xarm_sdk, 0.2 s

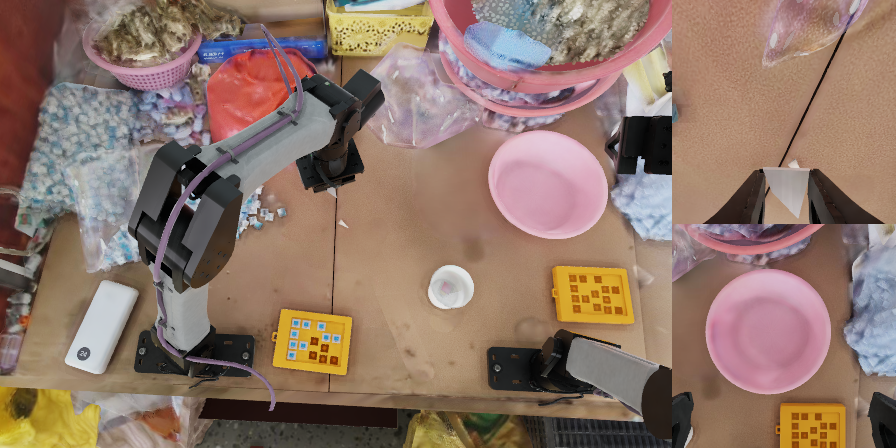R 276 -342 300, 46 0 -89, 1 -100 0, 90. L 301 85 84, -1 2 -100, 36 -93 -2, 20. Camera -30 53 842, 32 2 -95, 5 -100 0
right.set_servo_cartesian([276.5, -341.8, 299.5, -179.9, -27.3, 0.3])
right.set_gripper_position(850)
left.set_servo_cartesian([300.8, 85.2, 84.2, -178.7, 0.2, 21.1])
left.set_gripper_position(192)

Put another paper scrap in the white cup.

right.set_servo_cartesian([276.5, -341.5, 299.7, -179.9, -27.4, 0.4])
left.set_servo_cartesian([296.9, 87.7, 93.3, -179.0, 0.5, 21.1])
left.set_gripper_position(154)
